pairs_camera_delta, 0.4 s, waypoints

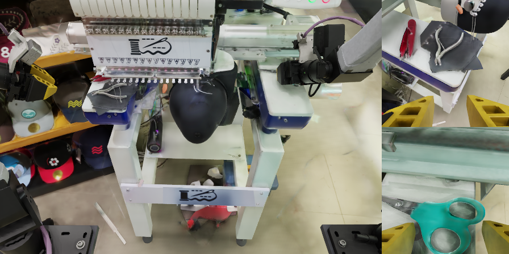R 301 -158 835, -10 -15 98, 99 -10 8, 61. L -339 -101 688, 74 11 66, 47 62 -63, 30. Camera 510, 0 -69 -72

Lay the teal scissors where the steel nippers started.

R: position x=+0 y=+2 z=+1 rotation rx=-0.2 ry=+0.0 rz=+0.0 grip=-8 | L: position x=+0 y=+0 z=+0 rotation rx=+0.1 ry=+0.0 rz=+0.0 grip=+1
